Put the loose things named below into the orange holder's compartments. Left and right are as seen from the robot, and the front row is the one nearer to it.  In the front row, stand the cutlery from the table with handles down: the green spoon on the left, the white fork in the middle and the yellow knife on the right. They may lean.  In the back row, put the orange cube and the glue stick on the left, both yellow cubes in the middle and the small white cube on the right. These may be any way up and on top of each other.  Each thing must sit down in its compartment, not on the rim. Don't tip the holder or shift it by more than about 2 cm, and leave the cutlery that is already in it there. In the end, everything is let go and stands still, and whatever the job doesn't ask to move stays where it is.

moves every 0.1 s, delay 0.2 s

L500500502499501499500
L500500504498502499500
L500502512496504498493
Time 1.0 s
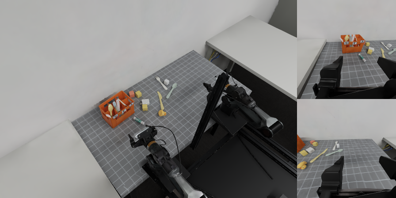C552 R600750483448538577583499556100 L484751391450538578584500554100

L500501519495506497493
L501501527495508497488
L502502532496510497492
L503504535497510498488
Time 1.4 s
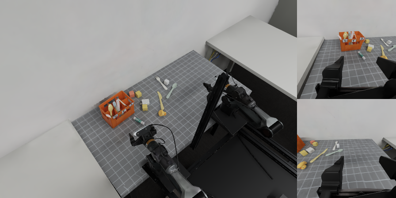C552 R600750483448538577583499556100 L484754395456546577587501549090

L504506536497510498492
L505508538499510499488
L506509539500509499491
L506509541501509500489
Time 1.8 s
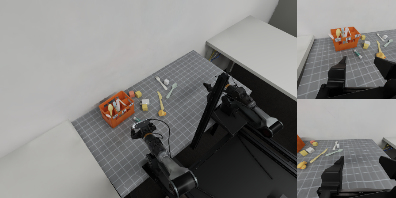C552 R600750483448538577583499556100 L486758405467554578592501538075

L506509543502509501493
L507511546503509501494
L508512548504509501500
L509516551505509501500
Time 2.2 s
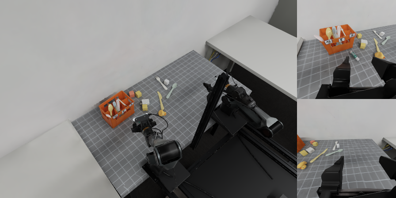C552 R600750483448538577583499556100 L488764417475555579596501530064

L510520553505509501500
L512525555506509501500
L513530555506509500500
L513533552505508500500
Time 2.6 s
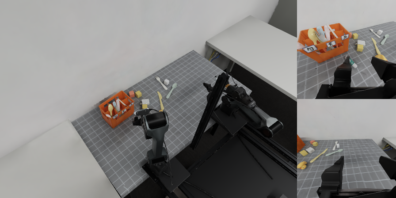C552 R600750483448538577583499556100 L490773432482555582598501520062

L513534550505507499500
L510526538504505499500
L507518528503503499500
L504508516502502500500
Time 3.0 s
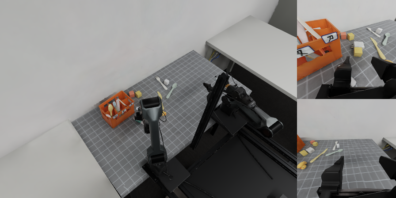C552 R600750483448538577583499556100 L493785448488552585599501513062

L503503509
L503500505
L503500504
L503500503
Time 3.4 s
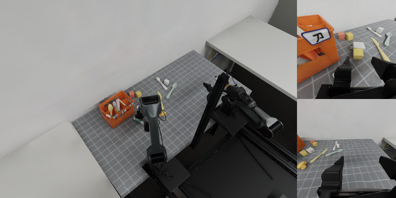C552 R600750483448538577583499556100 L494787451489552585599500512062

L503499503
L502499502
hold
hold
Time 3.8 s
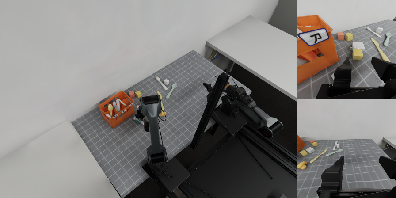C552 R600750483448538577583499556100 L494787451490551586599500512062

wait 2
L500502502
L500503505
L499506513
L499508519501500500500
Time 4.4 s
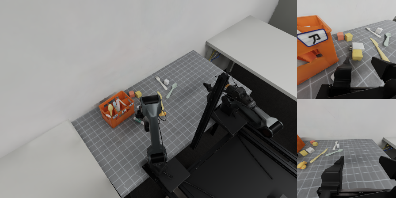C552 R600750483448538577583499556100 L494787452490550586599500511062

L498512522
L498514523500500500500
R496499499499498499500 L498514519
R492499497498495498500 L498512514
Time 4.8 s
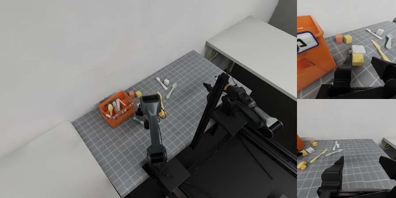C552 R600750483448538577583499556100 L494790460491548587599501510062

R480497494495488496494 L499509508
R469493492493482494494 L499507504
R459490491492478492491 L499505501
R453489491492477491494 L498504499
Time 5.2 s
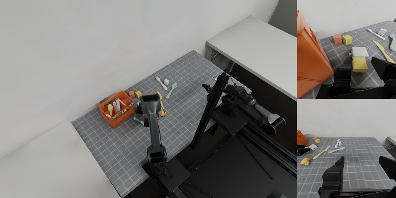C552 R596751481442545568576499565095 L494792464491548587600501510062

R448490493493477490492 L498503498498499500460
R445492494494478490495 L498503498498499500460
R440494497495479490493 L498502499499499500460
R436497499495480490495 L498501499499499500471
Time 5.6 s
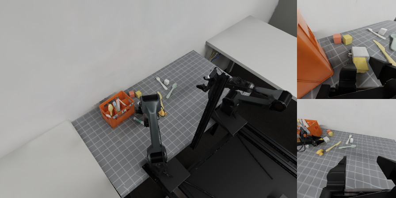C552 R580749478434559546556498583085 L494793464491549587600501510029

R431501502496482491493 L499498495500500500473
R427504504497483492495 L500495490500500500473
R423508506498485494495 L501480485500499504473
R421512508499486495500 L501466482501499508490
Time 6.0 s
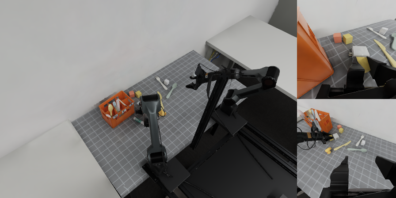C552 R559750478434570528537499593076 L494793463491549587599501510028

R420516509500488496500 L499446490500496516490
R420519509500489497500 L497433498499494521490
R421523509500491499500 L490429500496490518490
R422525510500492500500 L484431498493487512490
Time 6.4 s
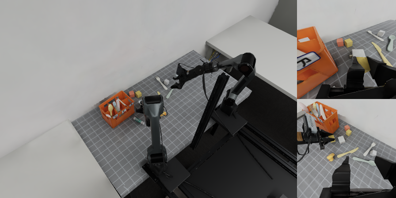C552 R533756482436575516523498597074 L494778460481547586598514514028

R423528510500493501500 L470440497492485502490
R424529510500494502500 L460448496492484495490
R425531510499494504500 L445461496495483489490
R426533509499494505500 L431469496498482487490
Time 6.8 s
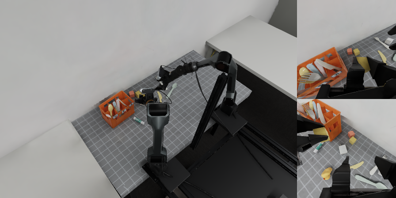C552 R507766486435575512516498599074 L487758461465551578594523527028

R432534507499494505500 L422478494501481488490
R438534505499495504500 L419482493503480490490
R456527501499496503500 L423488491505480492490
R470519498499498502500 L427494491505480493490
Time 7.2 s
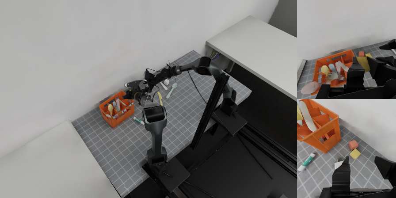C552 R484779491431572508511499599074 L462749460455557569587511547028

R485510497 L445504493505483494490
R492503496 L461509496504487495490
R496499497 L480517498503493497490
R498498497 L489521499501497500490
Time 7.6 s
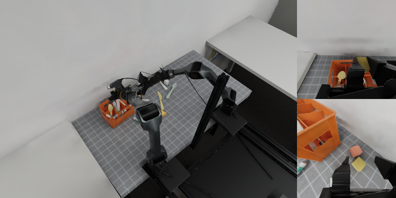C552 R477784491430571507510500599074 L443749458446557562576501565028

R498499497 L493522499
R498499496 L495524498
R498499497 L496519497
R499500497 L496513496
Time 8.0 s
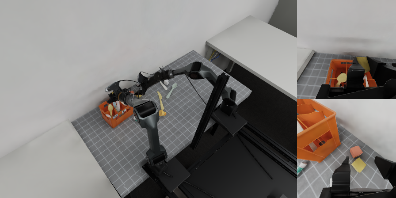C552 R477784491429570507510500600074 L441756459446557562575499566028

L496507496
L495503496
L496502496
L496501496
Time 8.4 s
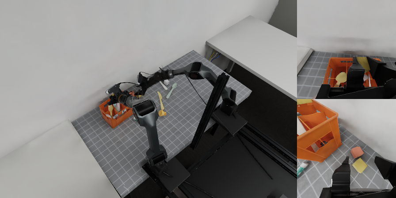C552 R477784490429570506509500600074 L441759459446557562575499566028

L496501496
L496502496
L497502496
L498501498
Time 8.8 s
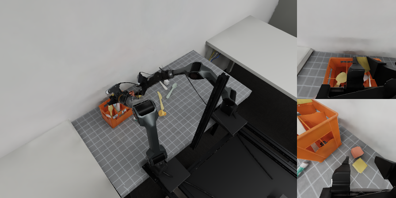C552 R477784490429570506509500600074 L441759459445557562575500567028

hold
hold
hold
R498502500 L499500500501500500515
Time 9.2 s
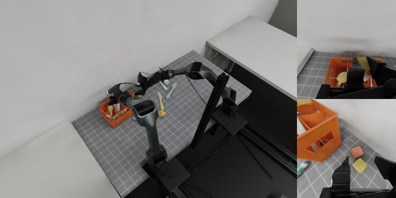C552 R477784490429570506509500600074 L441760458445557561575500567028

R496504500 L499499500501500500515
R489509500 L500500500500500500513
R483513500
R480516500 L500496499
R480518500 L500491499
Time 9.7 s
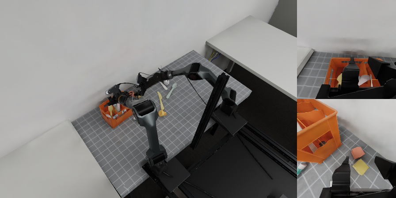C552 R474787490429570506509500600074 L440760458445556561575500567042

R483515500 L506479493500502499500
R487512500 L513467488500504499500
R491506501 L526461472502508500500
R494502501 L537462459502510501500
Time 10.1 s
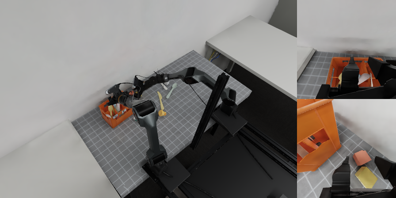C552 R469793490430571506509500600074 L441755456445557561575501566042

R496499501 L546467447503512500505
R498498501 L550468443504513501505
R498497501500501501460 L552471442505512501505
R499498501500501501460 L553475442505512501500
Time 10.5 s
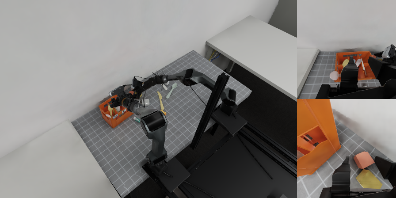C552 R467795490430571506509501600074 L454743440452554569582500557046

R499498501500501501460 L552479443504510501500
R499498501501500501462 L550483445503509500500
R503493500501500501473 L545487447501506500500
R508488500501500501473 L541491449500504500500
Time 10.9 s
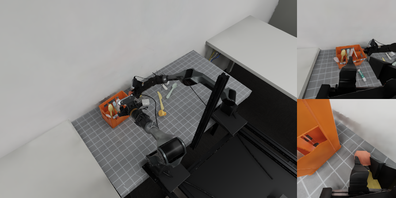C552 R467795490430571506509501600029 L470734421459548577588499547049

R521474501500502500473 L529496459
R530459504499504500490 L519499469
R544456511499510499490 L511501483
R553458521499516498490 L507502492
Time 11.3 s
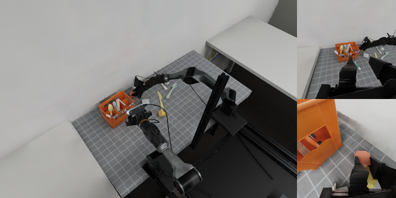C552 R473789488431572506509501600029 L480730406460546579589499545049

R562486526500521499490 L504501498
R566512527501522500490 L503500499
R553529521502516501490 L503500499
R534525513501509502490 L503500500
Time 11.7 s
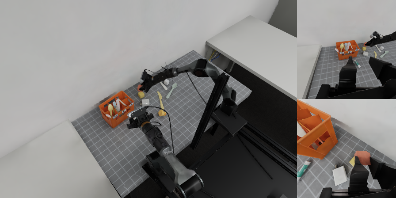C552 R491781494434573518528501596029 L481731404460547579589499545049

R523523510501505504490 L502500500
R508519509501502504490
R500521511501501503490
R497517509
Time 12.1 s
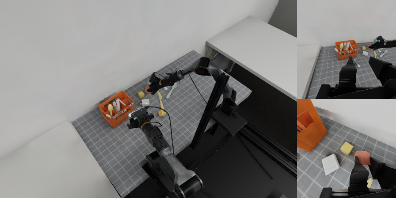C552 R500789496435571525535500594029 L481731404461547579589499545049

R496510508
R496502507
R498499506
R499499506
